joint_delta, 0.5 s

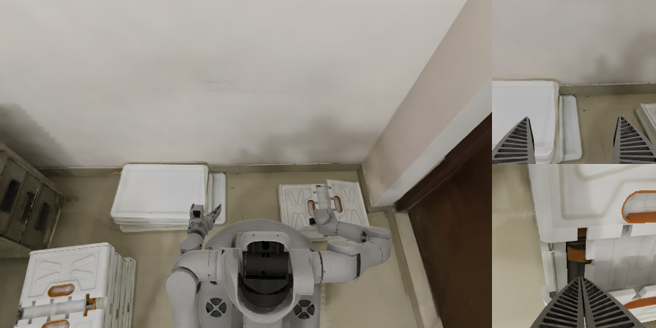R joints -19 -55 -85 -95 -27 -55 44, 382 -420 125, 18 -37 -91, 98 7 17, 0. L joints 106 -1 -10 -167 -5 59 -7, 354 252 449, 79 -4 -61, -2 -100 3, 119. Camera -176 36 1725, 51 2 -86, 2 -100 -2

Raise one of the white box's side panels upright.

R523464485452473470537500
